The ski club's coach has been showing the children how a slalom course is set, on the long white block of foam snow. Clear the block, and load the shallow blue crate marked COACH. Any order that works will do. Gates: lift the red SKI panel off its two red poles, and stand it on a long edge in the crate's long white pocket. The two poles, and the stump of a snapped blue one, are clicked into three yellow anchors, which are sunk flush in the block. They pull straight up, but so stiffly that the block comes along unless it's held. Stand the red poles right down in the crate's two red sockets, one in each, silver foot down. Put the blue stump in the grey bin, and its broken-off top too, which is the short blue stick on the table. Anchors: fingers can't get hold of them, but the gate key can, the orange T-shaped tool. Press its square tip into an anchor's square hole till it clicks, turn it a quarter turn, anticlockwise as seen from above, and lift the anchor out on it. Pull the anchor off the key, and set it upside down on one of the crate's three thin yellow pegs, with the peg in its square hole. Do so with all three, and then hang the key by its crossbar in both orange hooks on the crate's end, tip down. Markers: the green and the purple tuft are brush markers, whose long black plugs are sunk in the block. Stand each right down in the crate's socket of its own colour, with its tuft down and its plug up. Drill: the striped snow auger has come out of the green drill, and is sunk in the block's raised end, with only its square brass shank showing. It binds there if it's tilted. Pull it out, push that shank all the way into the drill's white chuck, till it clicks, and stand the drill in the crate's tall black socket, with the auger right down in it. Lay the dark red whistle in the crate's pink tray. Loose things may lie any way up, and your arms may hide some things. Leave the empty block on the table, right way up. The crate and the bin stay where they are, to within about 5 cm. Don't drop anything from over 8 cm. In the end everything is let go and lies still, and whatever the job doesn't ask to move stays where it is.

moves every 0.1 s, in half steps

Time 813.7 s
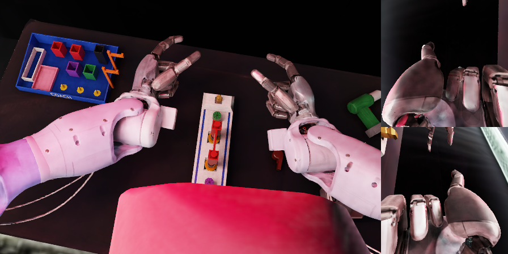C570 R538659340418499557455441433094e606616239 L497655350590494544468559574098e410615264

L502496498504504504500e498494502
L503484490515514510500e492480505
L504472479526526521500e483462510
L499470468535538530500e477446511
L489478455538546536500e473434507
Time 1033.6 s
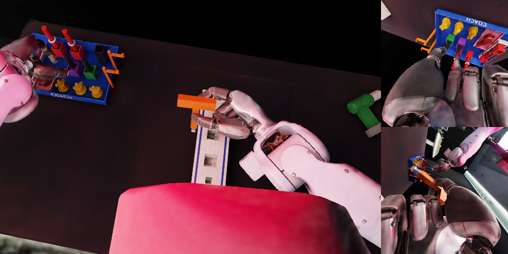C570 R500650312404528507481459411010e603628231 L419665347527594520432504573035e386591247

L601478501491524489500e517494528
L686452492482546482500e534484555
L742426468476564480500e548470571
L754406434474576487500e560456576
L729400401475580493500e566442569
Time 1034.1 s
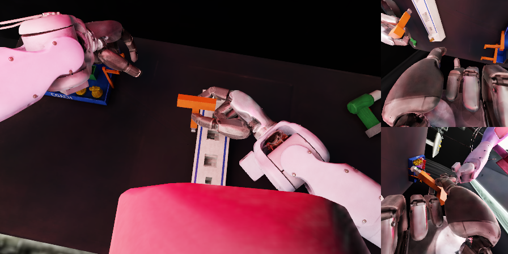C570 R500650312404528507481459411010e603628231 L473648337540590482479528594035e396584261

L681408386476574501500e562436556
L622428398483558506500e552444539
L567458432490536505500e532464521
L523484473496514502500e513486507
L506498495
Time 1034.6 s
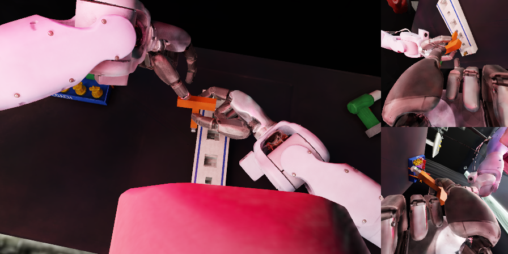C570 R500650312404528507481459411010e603628231 L495636319526588459512539591035e406574269

L502500500
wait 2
L502506496
L503512492
L503514494
L504512496e506486501
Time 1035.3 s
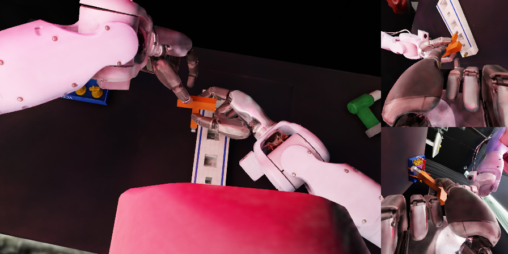C570 R500650312404528507481459411010e603628231 L496638318526587459512539591035e406574269

L504510496e508480501
L504508496
L504508496
L504508496
L502506498
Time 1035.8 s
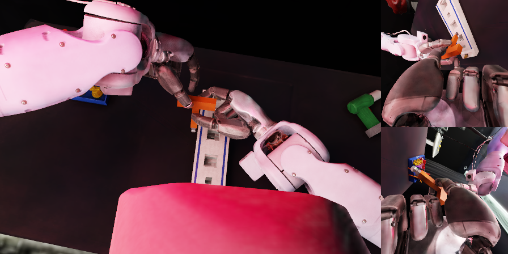C570 R500650312404528507481459411010e603628231 L497640316526587459512539591035e407572269

L502506498e508480501
L502506498e510476501
L504504498
L504506498
L504506498
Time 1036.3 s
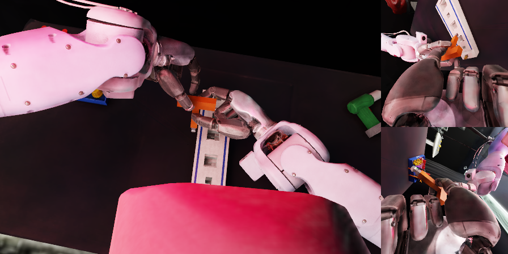C570 R500650312404528507481459411010e603628231 L497642316526587459512539591035e408570270

L502506498
L502508496e508484501
L502508496500500500490e510482501
L504504498500500500490
L504504498500500500495
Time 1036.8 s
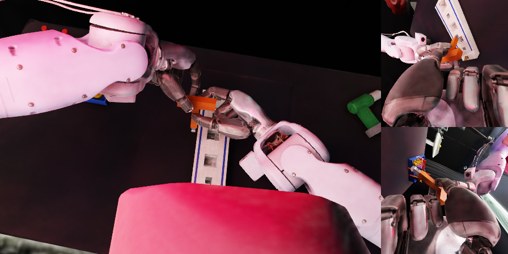C570 R500650312404528507481459411010e603628231 L498644315526587459512539591027e409568270

L502502500500500500475
L500500500500500500474
L500500500500500500488
L500500500500500500488
L500500500500500500488
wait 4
R500500500500500500519
R500500500500500500519
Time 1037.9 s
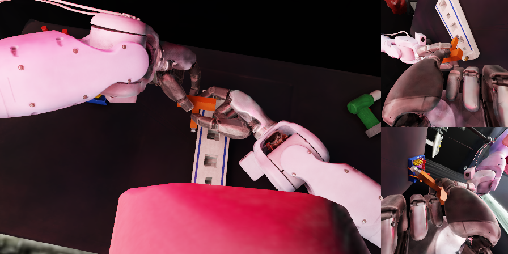C570 R500650312404528507482459411016e603627231 L498644315526587459512539591014e410568270

R500500500500500500514
hold
hold
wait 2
R512496499
R524494497
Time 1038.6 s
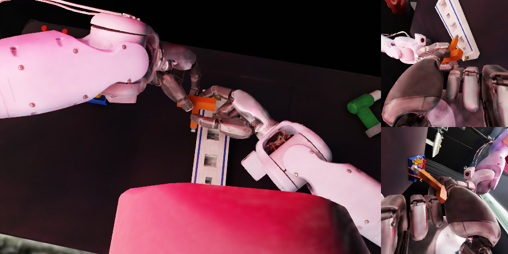C570 R502649312404528507481459411024e604627231 L498644315526587459512539591014e410568270

R528492497
R526492497
R516496498
R518496498
R524492495
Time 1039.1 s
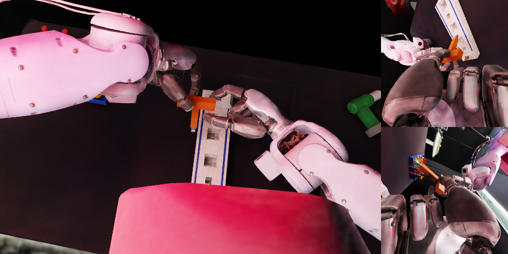C570 R508647312404528507481459411024e608624228 L498644315526587459512539591014e410568270

R526492497
R524492497
R518494496
R524458495500500500506
R536420494500500500506
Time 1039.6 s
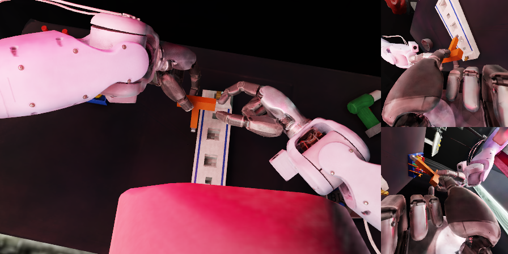C570 R515640311404528507481459411027e612620225 L498644315526587459512539591014e410568270

R524448497
R506488499
hold
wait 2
L498500502500496500490e502496500
L495502507496490500490e506488499
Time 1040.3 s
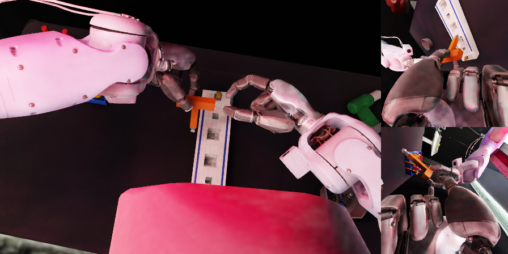C570 R517636311404528507481459411029e614617223 L497644315527587459510540591014e410566270

L489504513494480503490e514476500
L478506524492470505490e518462498
L465504534492460505490e522454496
L449500546495452507490e525446491
L434496555497446508490e527444487
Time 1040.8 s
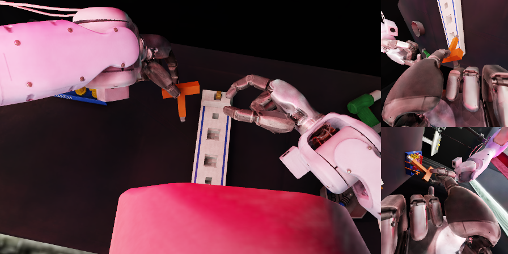C570 R517636311404528507481459411029e614617223 L488645324537586464476546586014e415556269

L420486561499442510490e526444483
L412478562503442510490e524446479
L410472560507446509490e522450478
L415470549507452507490e520458480
L432472538507462505490e514468482
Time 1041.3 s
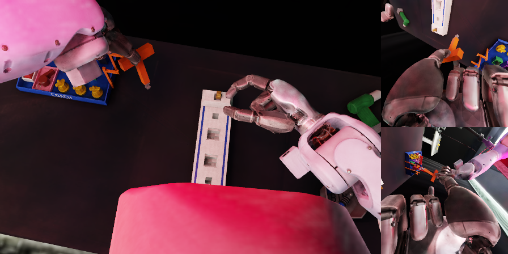C570 R517636311404528507481459411029e614617223 L466639338543589487436541565014e421544264

L458480523504478504490e509482489
L483492508502492502490e504492496
L494498503
hold
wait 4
L496504504500494502490e508498503
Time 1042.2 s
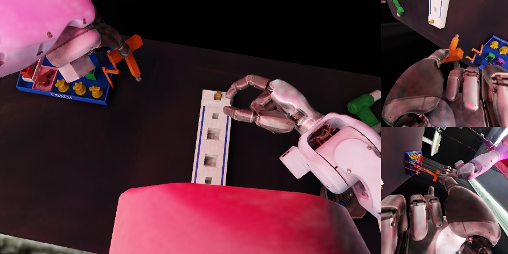C570 R517636311404528507481459411029e614617223 L462638340543590491431539561014e423542263

L492518515503484506490e530498513
L483536526505472512490e557500524
L473544533510464519490e580504530
L466544538517460524490e596510530
L464536538521458528490e601518527
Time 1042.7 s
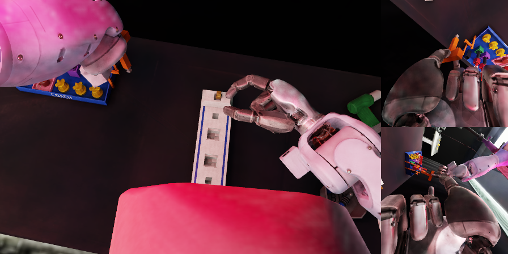C570 R517636311404528507481459411029e614617223 L455647349528595513410521539014e440543269

L465524534525462527490e601524521
L471514525525468525490e590524514
L482504518520476522490e569522509
L491500509511486513490e543514503
L496500502504494504490e516506500
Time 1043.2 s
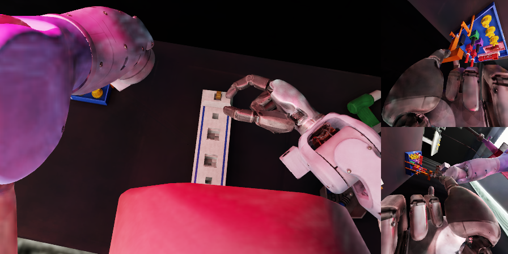C570 R517636311404528507481459411029e614617223 L450649354506594533402500519014e458548272

hold
hold
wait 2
L500512500
L500524500
L500528500
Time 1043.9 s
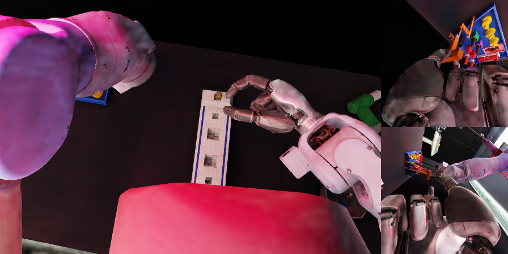C570 R517636311404528507481459411029e614617223 L450652354506594533402500518014e459550273

L500528500
L500528500
L500528500
L500522500e513516505
L500522500e513516505
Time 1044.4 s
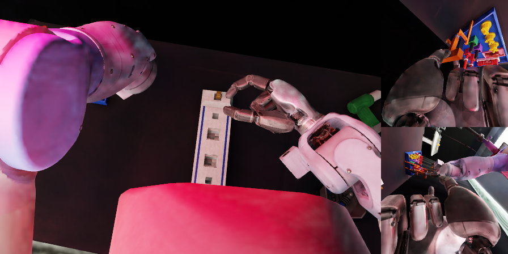C570 R517636311404528507481459411029e614617223 L450659354506594533402500518014e459555276

L502526502
L500528500
L500528500
L500528500
L500528500
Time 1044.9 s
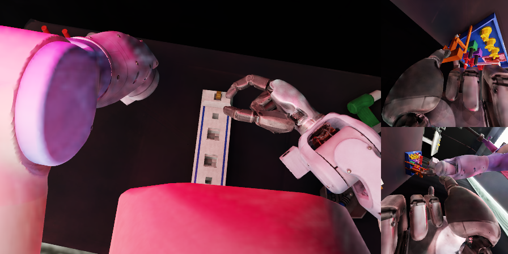C570 R517636311404528507481459411029e614617223 L450666354506594533402500518014e460561278

L500522500
L500518500
L500518500
L500510500500500500514
L500502500500500500511
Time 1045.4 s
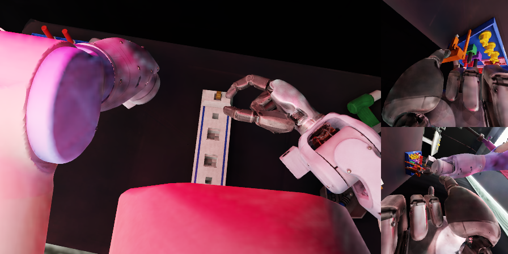C570 R517636311404528507481459411029e614617223 L450670354506594533402500518017e460564279

L500500500502500500508
hold
hold
hold
L500480500
L500460500
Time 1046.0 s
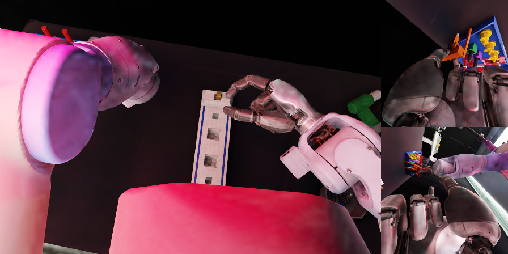C570 R517636311404528507481459411029e614617223 L450668354506594534402500518020e460562278

L500454502
L500458500
L528450477500500500513
L558442456500500500513
L539464474500500502507
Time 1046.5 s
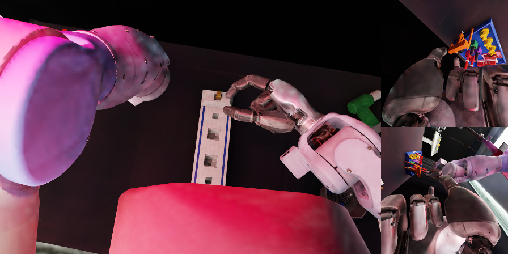C570 R517636311404528507481459411029e614617223 L456655349506594534402500518031e463551273

L510490495
hold
hold
hold
R504510504498502498500e500498500
R519532512495506490500e502492504
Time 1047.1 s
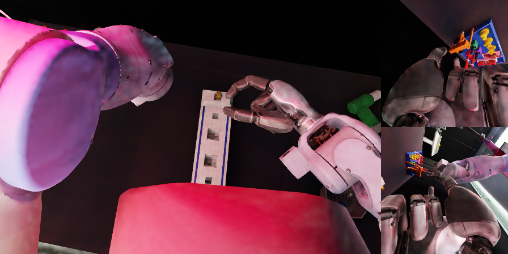C570 R517638311405530508480458411029e614617224 L457654348505594534402499518032e464550272

R541562526494512481500e505484508
R564586537491518473500e507476511
R591602543488522465500e509470511
R622610545490526459500e511464511
R649610542491530455500e511460509
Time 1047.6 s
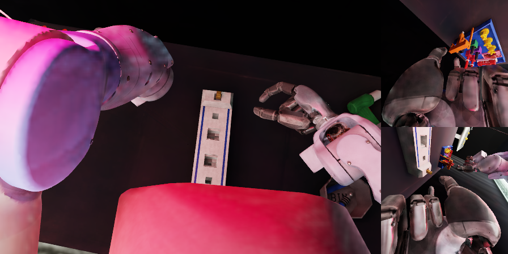C570 R541664322422559521450462422029e616609226 L457654348505594534402499518032e464550272

R675600538491532451500e511460505
R694584529493534450500e510460503
R703564520495534452500e510462499
R700544509495532456500e510464497
R683526500498530460500e508468495
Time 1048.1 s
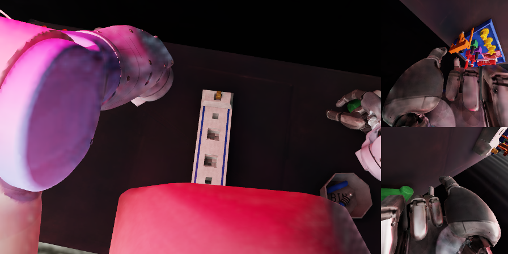C570 R593682327463586534418487445029e619600227 L457654348505594534402499518032e464550272

R656510495500524466500e508474495
R618502491499518476500e506482495
R570498495500510486500e504490496
R526498499501504494500e502496500
R506500499
